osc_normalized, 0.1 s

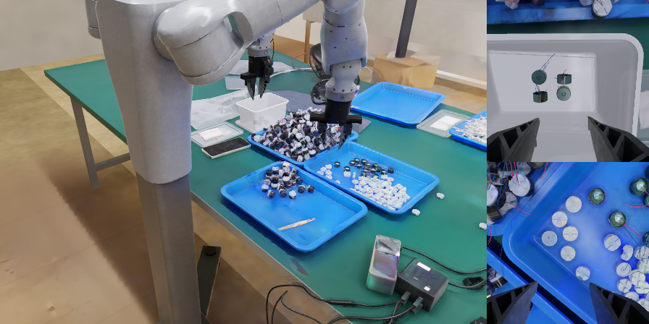R 442 -187 111, 0 0 -100, 71 -70 0, 38. L 518 238 118, -1 -1 -100, -100 -1 1, 37. Camera -391 -798 651, 55 66 -51, 77 -63 0

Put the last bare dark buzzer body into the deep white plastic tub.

[0.002, -0.003, 0.002, -0.005, -0.001, 0.003, 0.08, -0.002, 0.000, -0.002, 0.000, 0.000, 0.000, 0.08]
